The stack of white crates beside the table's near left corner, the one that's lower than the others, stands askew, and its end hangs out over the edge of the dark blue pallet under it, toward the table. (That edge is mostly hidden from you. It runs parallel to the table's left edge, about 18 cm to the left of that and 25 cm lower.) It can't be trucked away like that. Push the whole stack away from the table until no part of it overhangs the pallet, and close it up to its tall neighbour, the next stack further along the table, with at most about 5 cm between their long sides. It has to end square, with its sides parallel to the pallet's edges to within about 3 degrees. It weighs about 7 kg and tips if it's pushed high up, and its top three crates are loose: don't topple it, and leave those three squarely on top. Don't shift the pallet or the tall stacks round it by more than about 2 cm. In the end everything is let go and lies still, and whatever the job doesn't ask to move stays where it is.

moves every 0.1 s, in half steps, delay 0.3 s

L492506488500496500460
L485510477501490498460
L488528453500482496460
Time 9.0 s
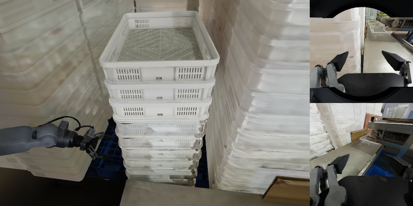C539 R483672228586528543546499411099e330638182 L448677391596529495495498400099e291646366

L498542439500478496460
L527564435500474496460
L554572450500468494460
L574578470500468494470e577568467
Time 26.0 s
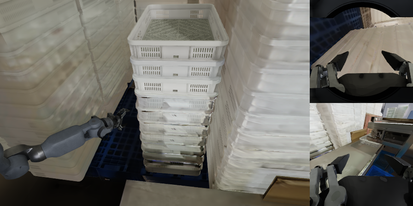C539 R483672228586528543546499411099e330638182 L449712482545546577528411537098e347670367

hold
hold
hold
hold
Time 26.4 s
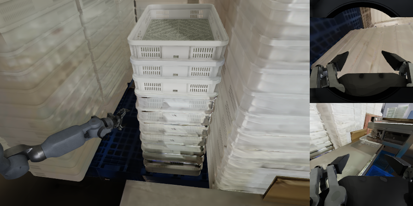C539 R483672228586528543546499411099e330638182 L449712482545546577528411537098e347670367

hold
hold
hold
hold
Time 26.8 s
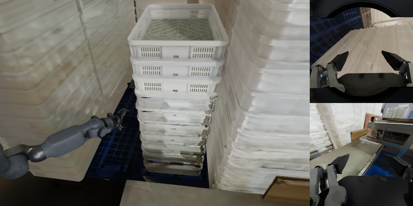C539 R483672228586528543546499411099e330638182 L449712482545546577527411537098e347670367

done
